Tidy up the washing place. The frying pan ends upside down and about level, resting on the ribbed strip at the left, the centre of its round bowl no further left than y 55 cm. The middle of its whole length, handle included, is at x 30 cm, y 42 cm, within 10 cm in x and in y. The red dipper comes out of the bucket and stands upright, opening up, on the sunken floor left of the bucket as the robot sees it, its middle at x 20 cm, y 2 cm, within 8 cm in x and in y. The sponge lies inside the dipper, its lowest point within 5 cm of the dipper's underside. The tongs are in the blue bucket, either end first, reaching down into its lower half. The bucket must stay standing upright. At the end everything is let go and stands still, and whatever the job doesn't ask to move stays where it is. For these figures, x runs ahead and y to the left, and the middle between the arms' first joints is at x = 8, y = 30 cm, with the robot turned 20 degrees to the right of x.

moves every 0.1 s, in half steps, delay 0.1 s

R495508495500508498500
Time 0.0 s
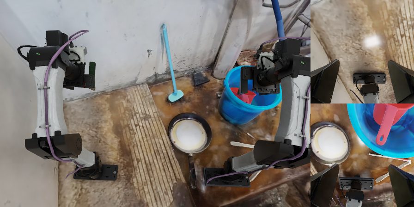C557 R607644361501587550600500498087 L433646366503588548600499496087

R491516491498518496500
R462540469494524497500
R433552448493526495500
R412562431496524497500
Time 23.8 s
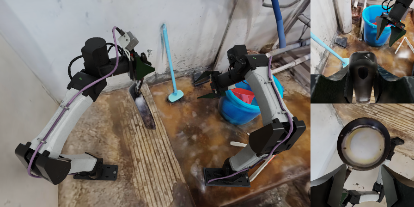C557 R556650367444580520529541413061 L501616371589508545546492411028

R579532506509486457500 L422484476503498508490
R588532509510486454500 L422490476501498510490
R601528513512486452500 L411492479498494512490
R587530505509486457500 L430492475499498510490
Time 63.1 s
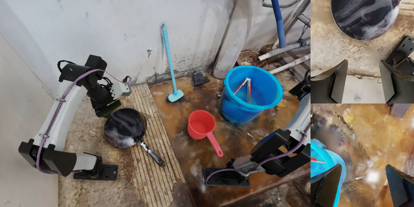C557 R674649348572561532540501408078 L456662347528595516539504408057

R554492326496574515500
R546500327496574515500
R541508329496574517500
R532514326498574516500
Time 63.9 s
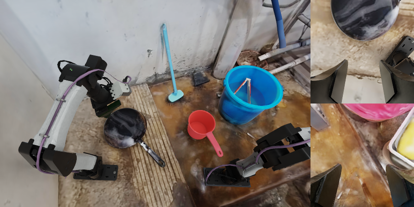C557 R693648295572565477468501405078 L456662347528595516539504408057

R498506361499558508500
R492508388499548508500
R488506407501540508500
R487502433501530508500
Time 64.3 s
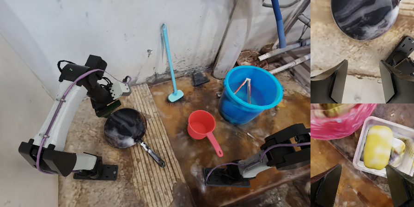C557 R696648277564566460446501416078 L456662347528595516539504408057

R486502451501522508500
R480504470501516508500
R477504479501512508500
R478504483501512508500
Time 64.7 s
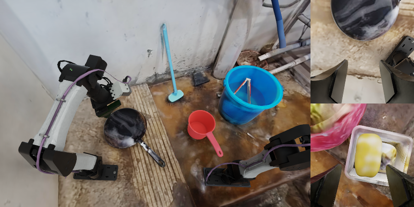C557 R697648273562566457442501419078 L456662347528595516539504408057

R478504483501512508500
R478504483501512508500
R478504485501510508500
R478504485501510508500
R480504486501508508500
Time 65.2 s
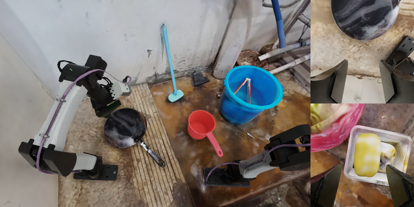C557 R696648272561566456441501420078 L456662347528595516539504408057

R483506490501508508500
R483504490501508506500
R483506490501506506500
R483506490499506506500
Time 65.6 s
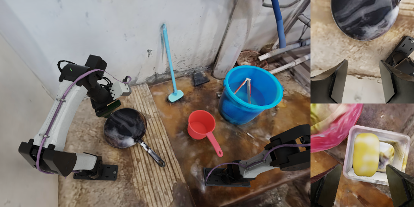C557 R696648272560566456440501420078 L456662347528595516539504408057

R483506490499506506500
R483506490501506506500
R483506492501506506500
R483506492501506506500
R483506492501506506500
R483506492501506506500
R483506492501506506500
R485504492501504506500
R489502493
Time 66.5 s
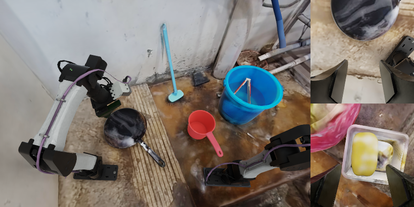C557 R695649271558567455439500421078 L456662347528595516539504408057

R494500497
R496498501
hold
hold
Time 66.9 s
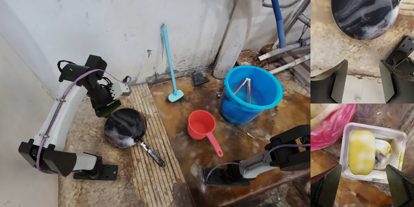C557 R694649270557568454438499421078 L456662347528595516539504408057

R493514507509500507500
R487530512518500516500
R495544507518502518507
R506554501518502516507
R506552503515500508505
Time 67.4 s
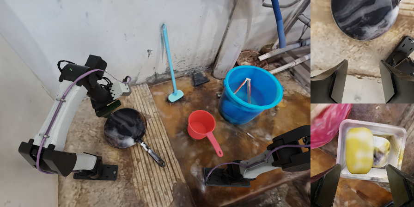C557 R693653269551573456436499424084 L456662347528595516539504408057

R507542507512498498500
R504540512508494497500
R505532511507494493500
R505514507505492489500
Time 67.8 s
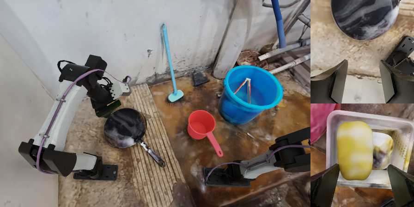C557 R692663269546578458435497424085 L456662347528595516539504408057

R501504504503492490500
R501496504502492488500
R501494504503492490500
R501492506503492492500
